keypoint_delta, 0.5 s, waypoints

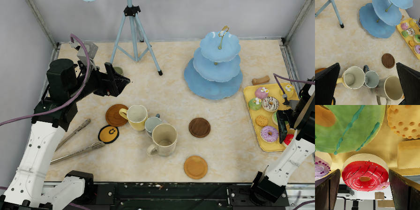R 485 954 373, -4 97 -23, 99 2 -11, 74. L -153 657 472, 61 31 73, 78 -41 -47, 89. Camera 979, -3 87 49, 100 4 0

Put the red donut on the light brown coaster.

R502503503514503503489500504 L500500500
